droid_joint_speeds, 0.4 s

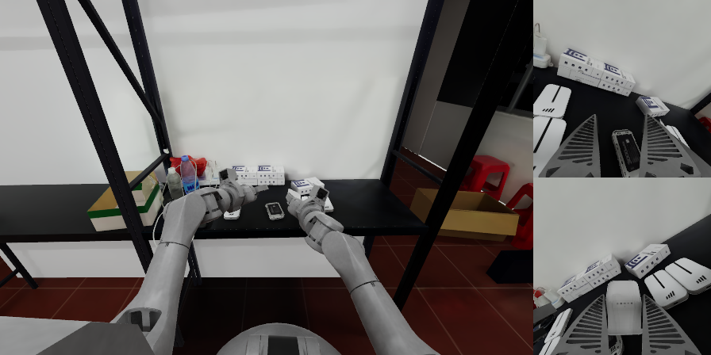R joints -75 3 -15 -93 37 -22 -25, 491 -53 78, 94 13 -33, -6 -86 -51, 58. L joints 68 1 -1 -98 -35 51 7, 503 105 108, 86 -32 -39, -11 -88 47, 77. Base. Camera -241 27 557, 89 4 -46, 5 -100 -1

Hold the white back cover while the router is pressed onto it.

[-0.15, 0.03, 0.17, -0.12, 0.28, 0.06, 0.22, 0.57, 0.19, -0.16, -0.19, -0.12, -0.21, -0.04, -0.07, 0.35, 0.000, 0.000, 0.000]
